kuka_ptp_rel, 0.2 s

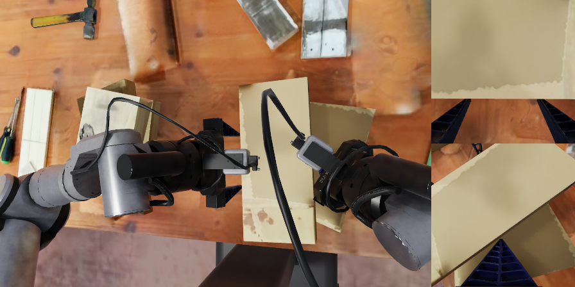R joints -6 -49 -3 -128 -74 87 -114, 293 -196 103, 20 53 -82, 84 -52 -14, 0. L joints -53 34 -48 -117 61 84 99, 289 -40 100, 2 -44 -90, -100 -5 0, 103. Camera 322 -210 804, 0 30 -95, 1 -95 -30

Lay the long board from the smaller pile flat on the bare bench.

R: PTP_REL {A1 -1.11, A2 0.86, A3 1.40, A4 -0.02, A5 0.12, A6 0.09, A7 1.13}
L: PTP_REL {A1 0.00, A2 1.34, A3 0.19, A4 -1.09, A5 0.42, A6 1.09, A7 0.05}
